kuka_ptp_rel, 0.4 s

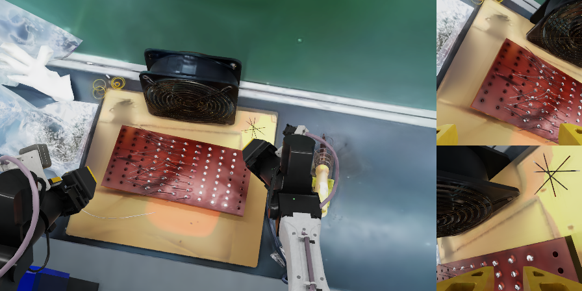R joints 6 95 58 -9 -23 45, 425 -120 126, 60 46 -66, -25 -68 -69, 16. L joints -2 52 54 -45 3 -32, 275 212 238, 73 -7 -68, 31 -86 41, 59. Camera 95 -97 1102, 32 6 -95, 17 -99 0

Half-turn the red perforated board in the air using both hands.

R: PTP_REL {A1 6.13, A2 -12.35, A3 -14.37, A4 8.95, A5 7.31, A6 12.36}
R: GRIP(26.3)
L: PTP_REL {A1 -11.66, A2 -4.45, A3 -11.41, A4 12.10, A5 -11.20, A6 -16.38}
L: GRIP(49.9)
